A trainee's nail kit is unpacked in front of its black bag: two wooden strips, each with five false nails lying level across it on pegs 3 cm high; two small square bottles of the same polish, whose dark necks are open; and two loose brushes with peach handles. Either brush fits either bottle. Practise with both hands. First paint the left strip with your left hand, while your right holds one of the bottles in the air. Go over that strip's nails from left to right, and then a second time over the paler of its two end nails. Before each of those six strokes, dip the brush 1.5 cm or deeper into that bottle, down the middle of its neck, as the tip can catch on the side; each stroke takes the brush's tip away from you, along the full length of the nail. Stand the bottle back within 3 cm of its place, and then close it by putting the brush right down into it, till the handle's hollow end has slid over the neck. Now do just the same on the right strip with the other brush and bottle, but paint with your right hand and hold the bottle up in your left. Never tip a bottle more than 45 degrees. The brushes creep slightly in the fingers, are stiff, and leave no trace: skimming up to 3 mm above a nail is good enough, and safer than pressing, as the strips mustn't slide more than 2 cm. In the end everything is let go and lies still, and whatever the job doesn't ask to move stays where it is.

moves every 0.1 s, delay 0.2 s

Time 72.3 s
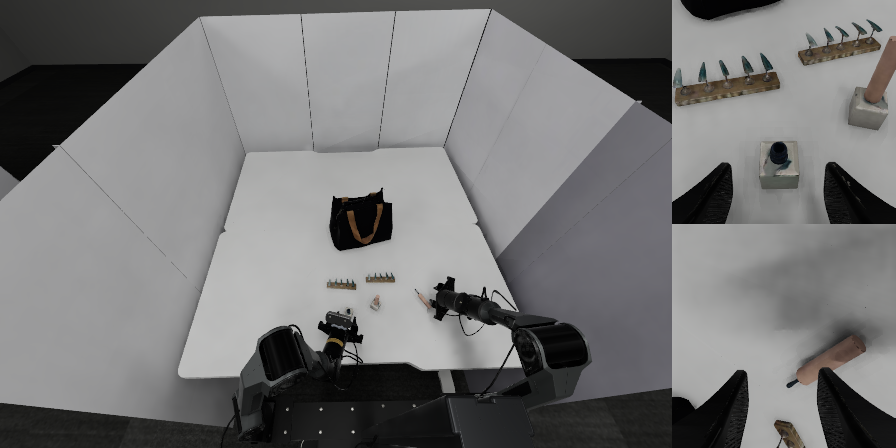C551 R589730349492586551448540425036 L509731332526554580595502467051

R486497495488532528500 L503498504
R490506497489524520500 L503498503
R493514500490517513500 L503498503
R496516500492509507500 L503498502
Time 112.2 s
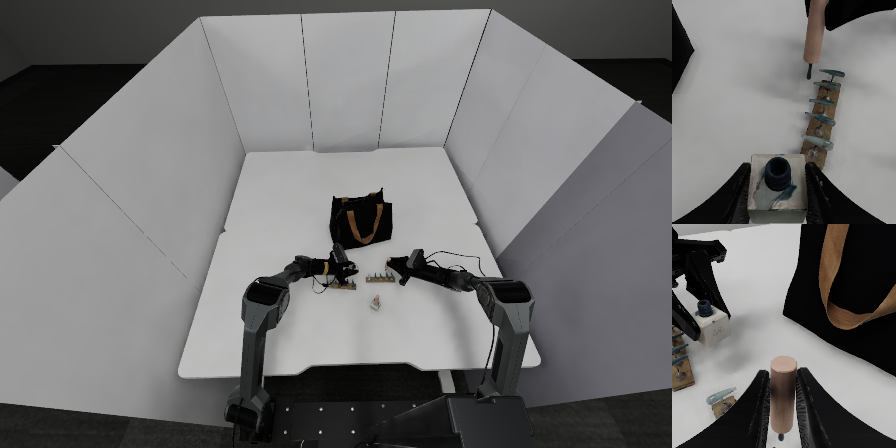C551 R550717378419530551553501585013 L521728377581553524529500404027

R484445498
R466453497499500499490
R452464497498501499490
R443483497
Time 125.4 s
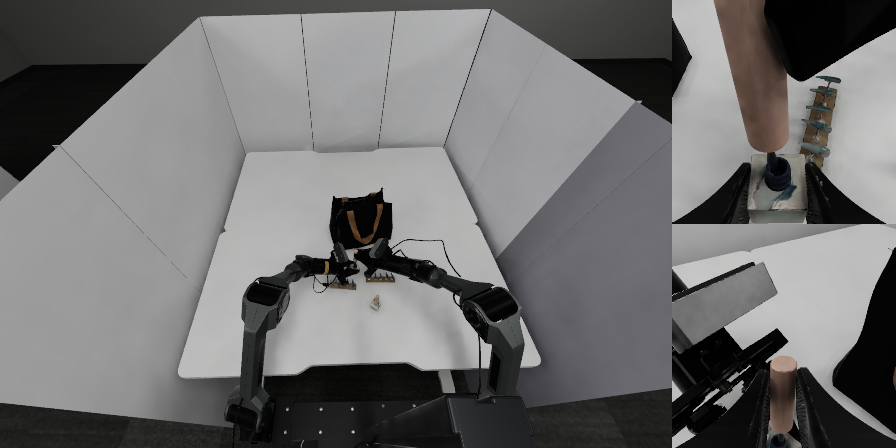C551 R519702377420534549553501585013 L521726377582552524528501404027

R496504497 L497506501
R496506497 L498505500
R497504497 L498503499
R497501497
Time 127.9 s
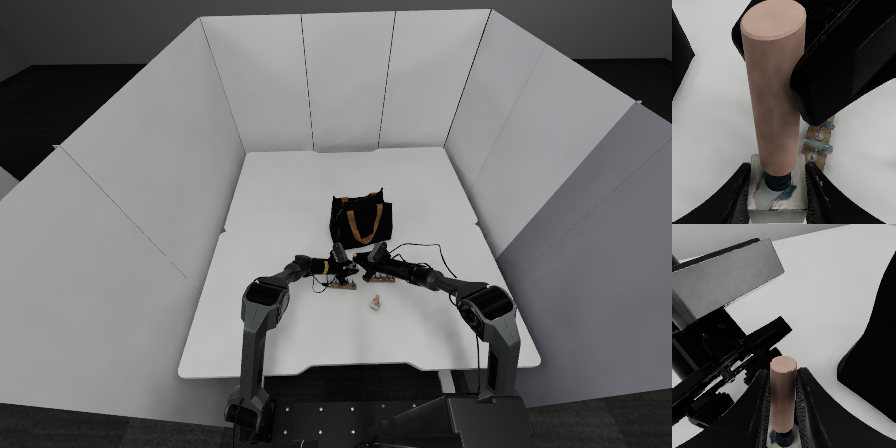C551 R518705376420533550553501585013 L521727377581553524528501404027

R500496500 L500503499
R500497500 L500503499
L500503499
L500503499
L500502499
hold
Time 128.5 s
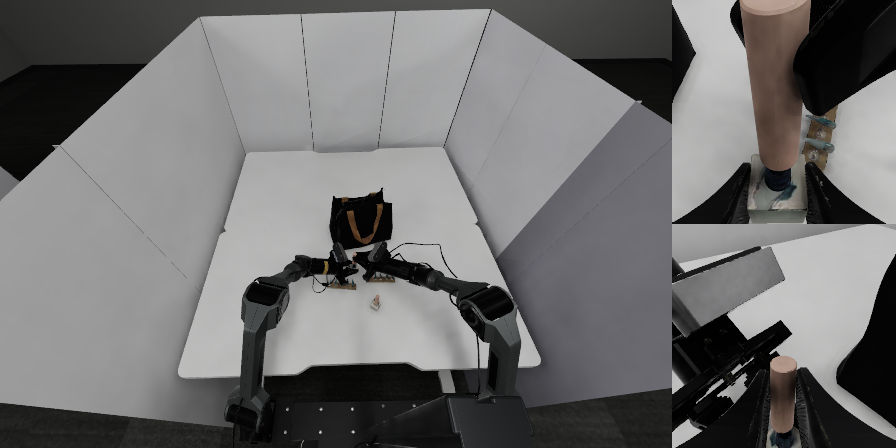C551 R518705376420533550553501585013 L521727377581553525529501404027

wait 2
R500501500
R500502500
R500506500
R500511500
R499512500
R500514500
R500513500
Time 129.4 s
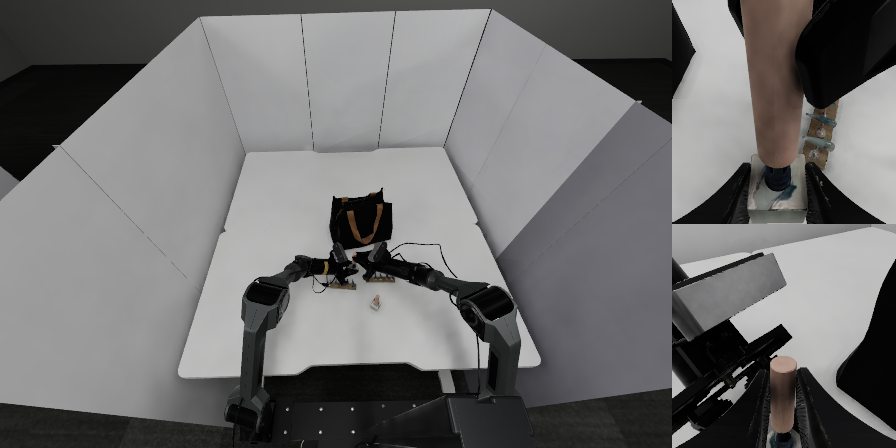C551 R518704376419531550553499585013 L520728377581553525529501404027

R501512499 L501499498
R501511499 L502499498
R501511499 L501499498
R501511499 L501499498
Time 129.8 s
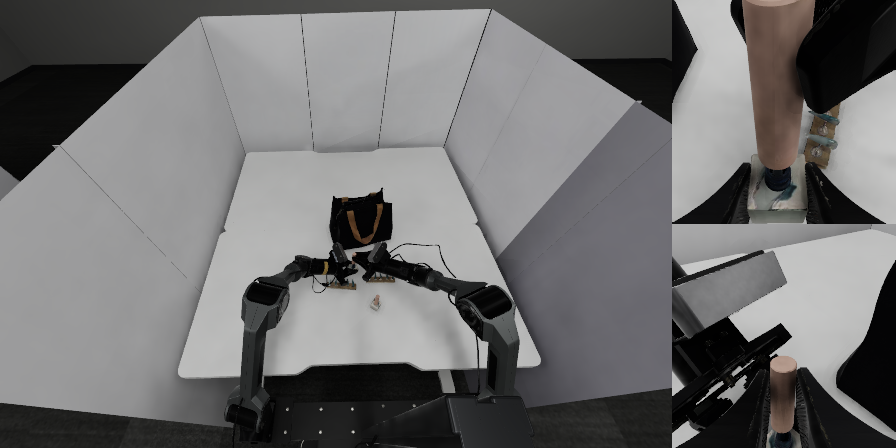C551 R518705376419531550553499585013 L520728378581554525529501404027

R501511499 L501499498
R501509499 L501499499
R501507499
R500504500
hold
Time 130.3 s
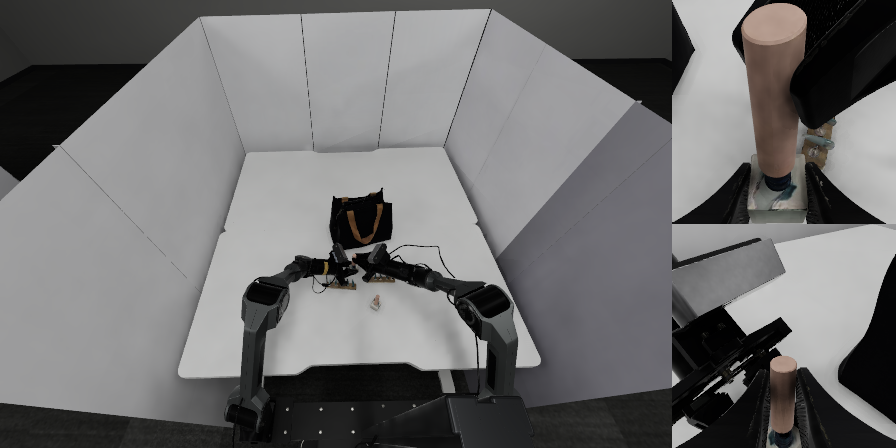C551 R518707376420532550553501585013 L520728377581553524529500404027

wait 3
R500489502
R500480504502500499490
R501472504
R501466503503500499490
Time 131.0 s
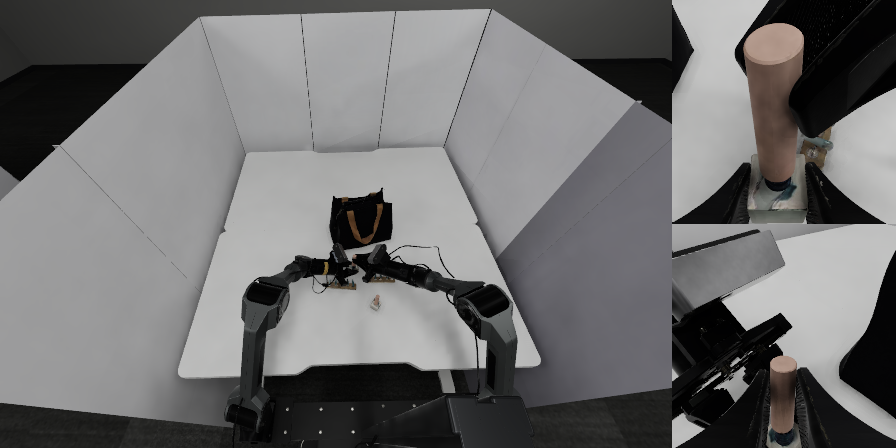C551 R518707376420533550553502584013 L521728377581553524529500404027

R507473499
R513483496501501501490
R525502485
R536517474
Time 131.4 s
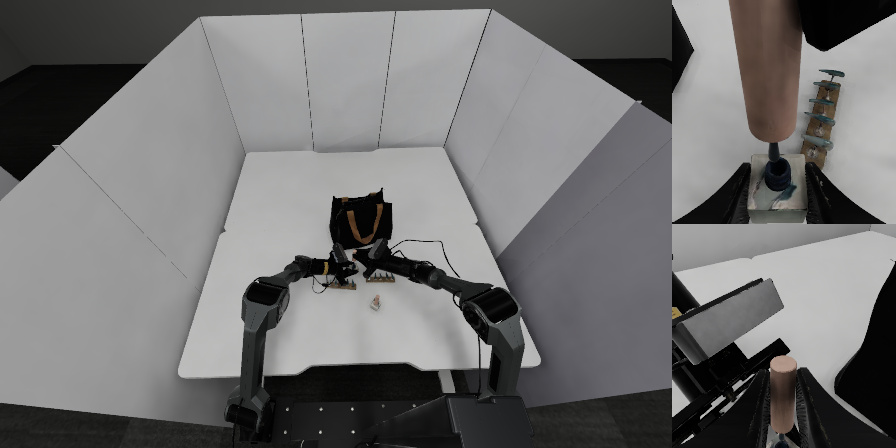C551 R519699376419531550553500585013 L520728377581553524529500404027

R539532471
R538541474500501500490
R526537484
R516533493501501501490
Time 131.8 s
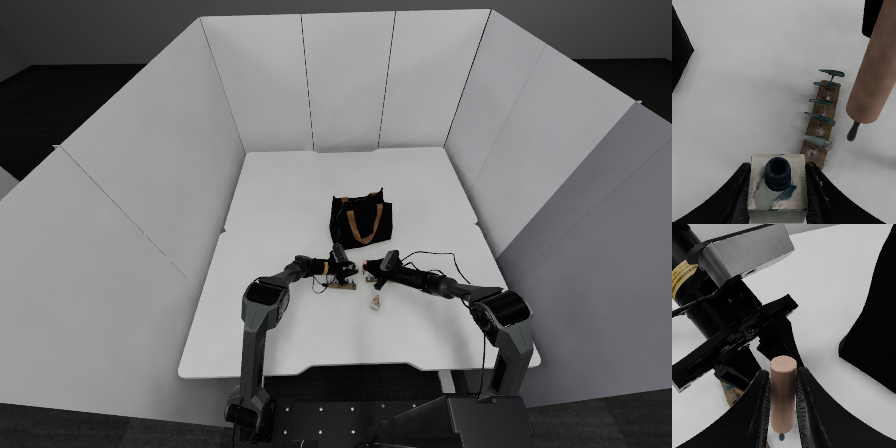C551 R530709366419533549553501585013 L520728377581553524529500404027

R507520504502500501490
R503509511
R502503511
R502501509501500500490
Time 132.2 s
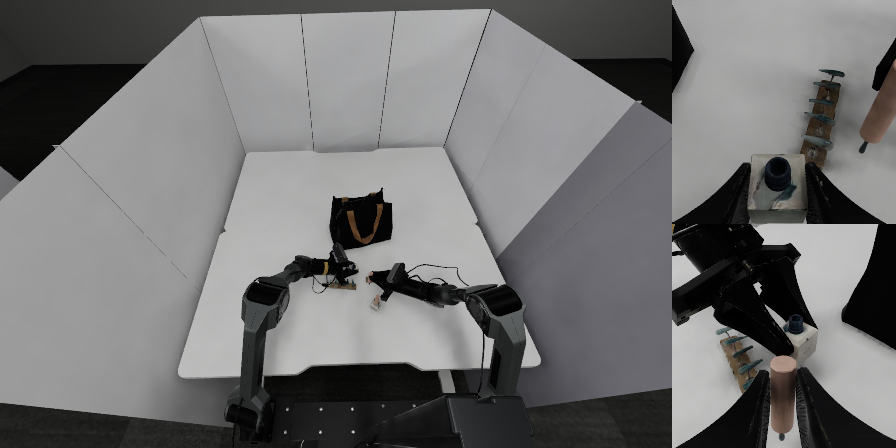C551 R533719364419533549553502585013 L520728377581553524529500404027

R502500505
R502500504
R502499503
R502499503
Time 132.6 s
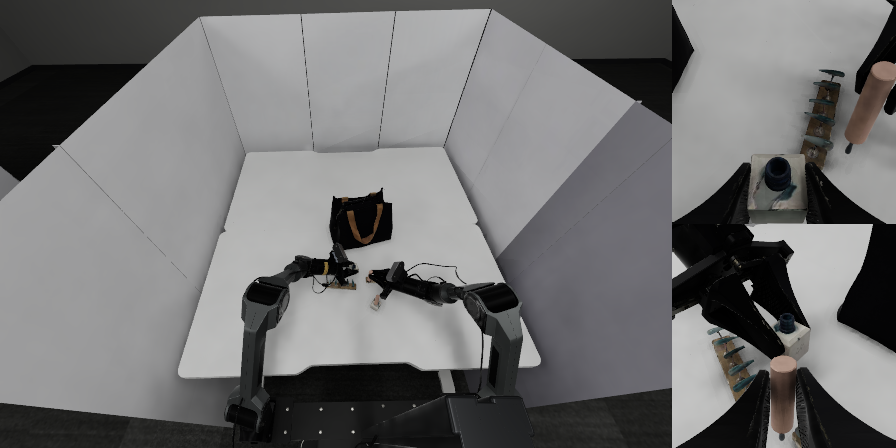C551 R533719366419532550553501585013 L520728377581553524529500404027

R502500502
R502499502
R502500502
R502500501
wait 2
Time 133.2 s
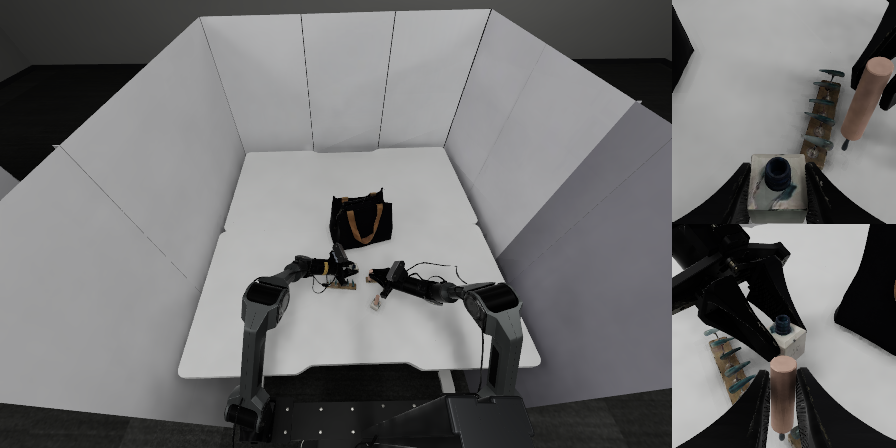C551 R533719367420532550553501585013 L520728377581553524529500404027

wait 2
R500500502
R500500504
R500500507
R501500509
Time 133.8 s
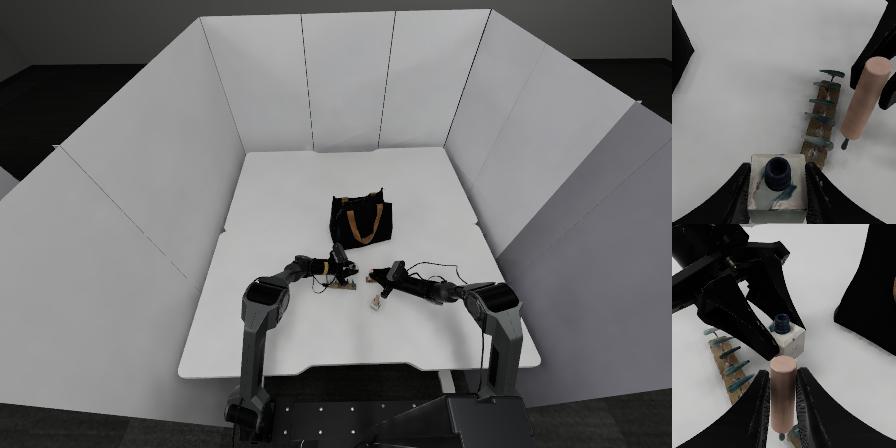C551 R533719367419532550553501585013 L521728377581553524529500404027

R501500510
R501500510
R501500510
R502501510
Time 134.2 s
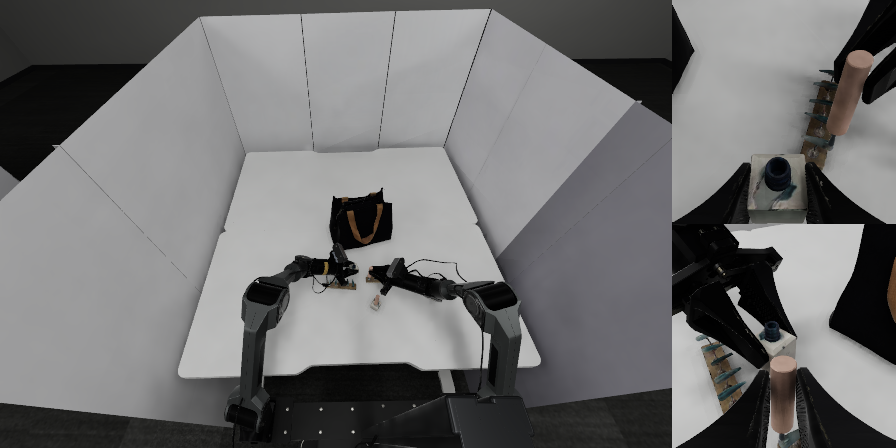C551 R533718370419531550553501585013 L521728377581553524529500404027

R502502511
R502502511
R502502511
R502502510
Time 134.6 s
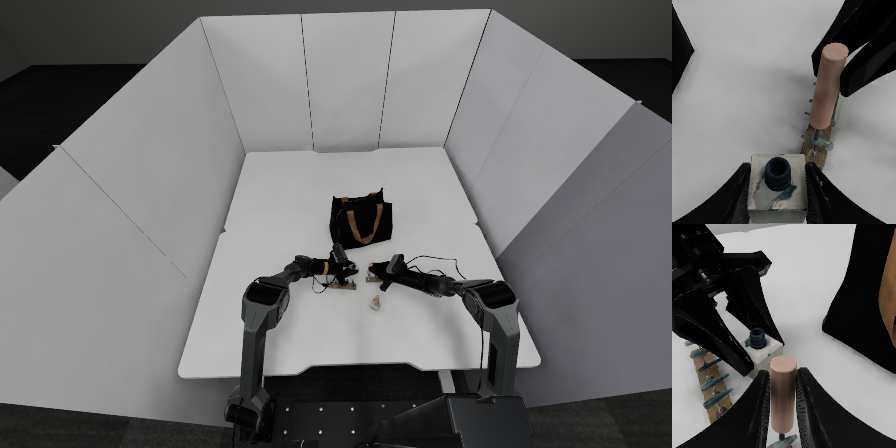C551 R533718374419531550552501585013 L521728377581553524529500404027

R502496511
R502489512501500499490
R502477513
R502467514
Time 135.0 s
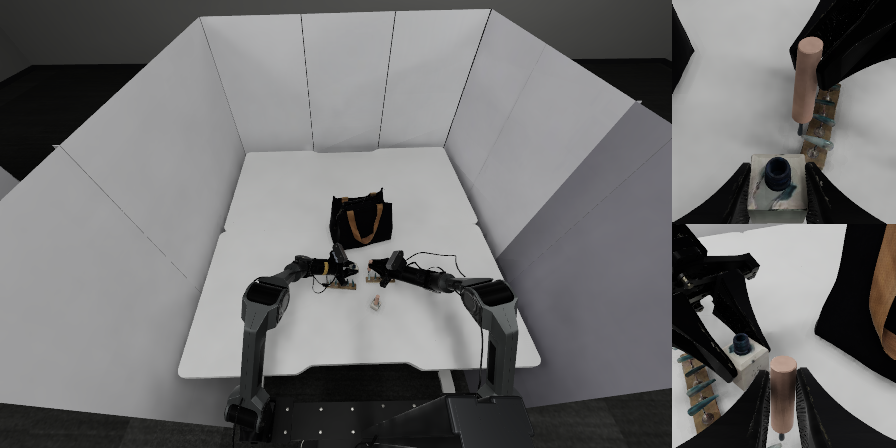C551 R534717377419531549552501585013 L521728377581553524529500404027

R502472511
R502481508499501499490
R502491505
R502495503
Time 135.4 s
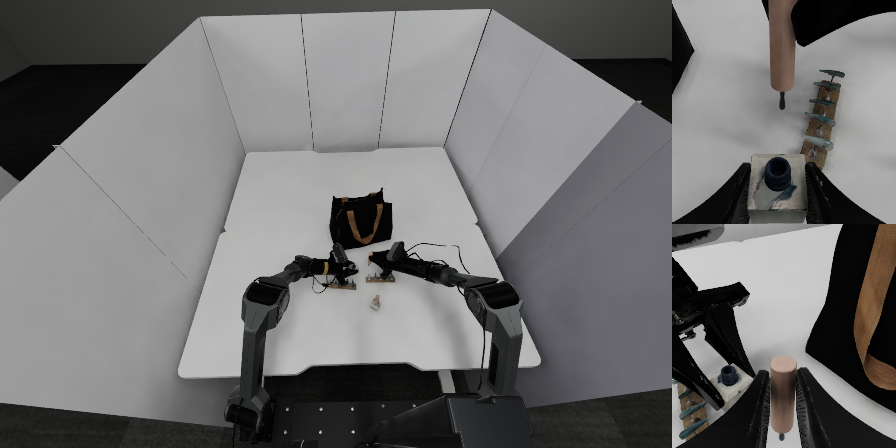C551 R534710381418531549551501586013 L521728377581553524529500404027

R502495502
R502494502
R502494502
R502494502
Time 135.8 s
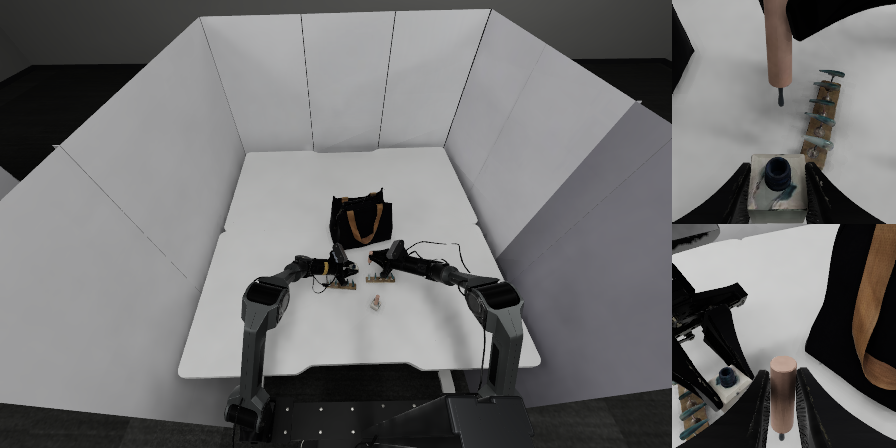C551 R534710381419533548552502586013 L521728377581553524529500404027

R501495502
R501497501
hold
hold
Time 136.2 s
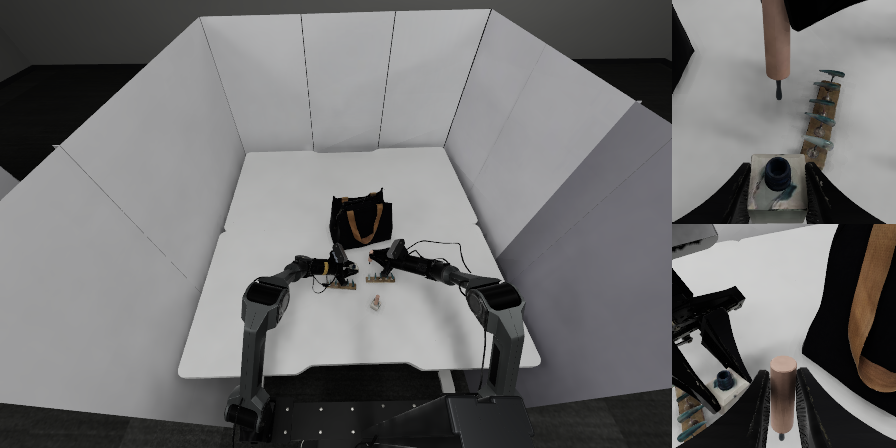C551 R534709381419533549552501585013 L521728377581553524529500404027

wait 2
L505496492500501498490
R500500500 L509493484499502496490
L513494466498501493490
L516494452498499490490
R499500500 L511497441499495490490
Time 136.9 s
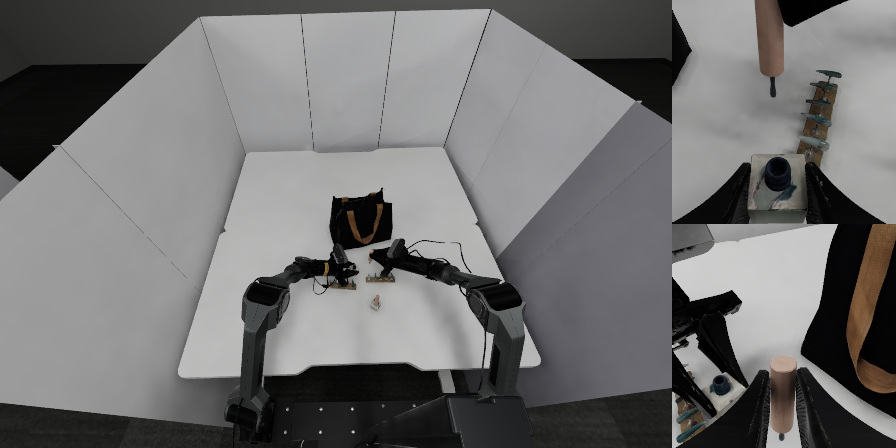C551 R534709381419533549552501585013 L522728374582552524529498404027

L504499437500492492490
R495500497 L490504439502488497490
R491501493500500501490 L480507443503486502490
R484497491501501503490 L475513453503488505490
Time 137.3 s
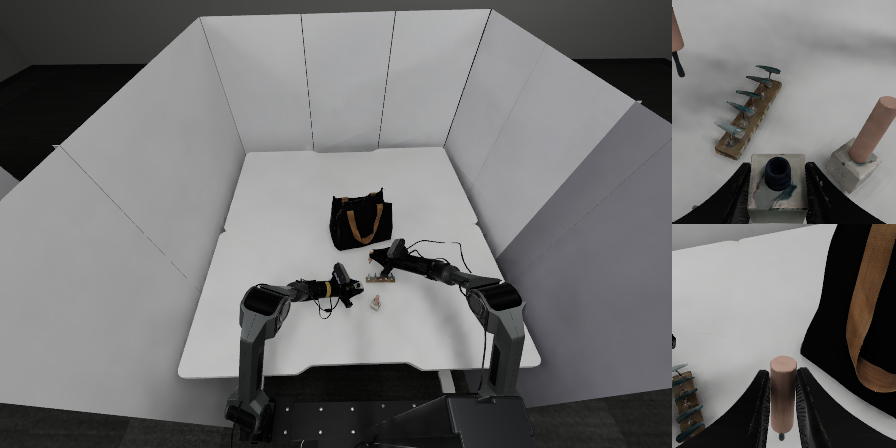C551 R534709381419533549552501585013 L523730353583548529536493407027

R477493489502502504490 L474517462502490507490
R470487486504504504490 L483515480503493504490
R466482483505505504490 L492512493503496501490
R465481478504507504490 L498509501503498498490
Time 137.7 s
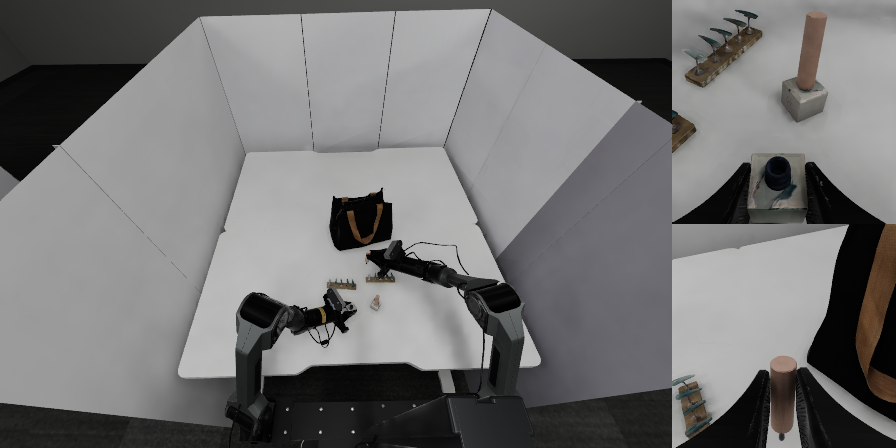C551 R529706379420529552554501584013 L514737339574554539548498412027

R466481475504508504490 L499511500
R469485471502508503490 L500507500
R472488469501508502490 L500502500
R477494465499508500490 L500499501502499499525
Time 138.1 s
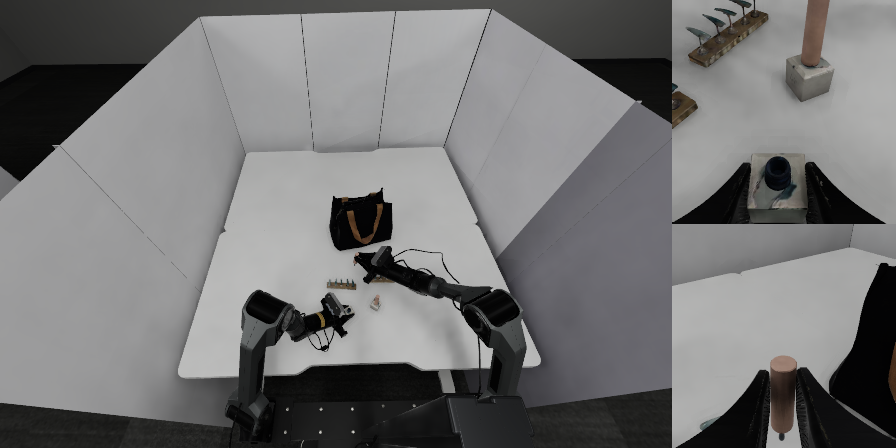C551 R517699371423523559561499579013 L514740340574553541549500413027

R480498463498508499490 L500498501502499498525
R485505460496508497490 L501498500501500498520
R488511458494507495490 L501499498
R493517458493506494490 L497498494
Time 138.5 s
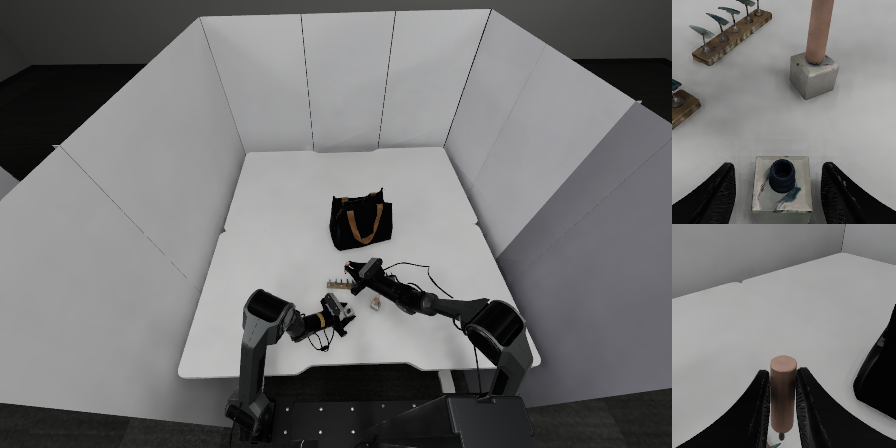C551 R510697360428524565567500574013 L514740341574552543550501413050

R496521459492505493490 L494495491499501500500
R499524462492504492490 L484490485
R501524464492503492490 L477484483498501502500
R502525472494502492490 L475482483
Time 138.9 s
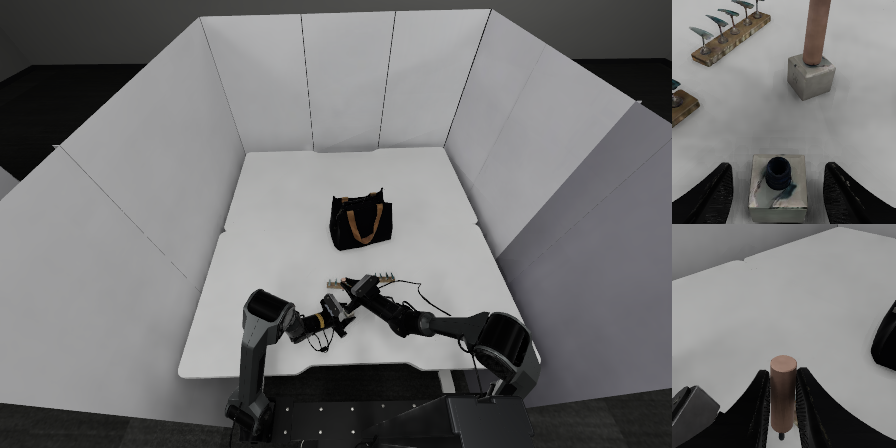C551 R507701346434534567571501570013 L513739339574552542549500413051

R503525478495501493490 L476483485
R504521489498501496490 L483491488
R504518497 L490497492
R503513500 L496500494
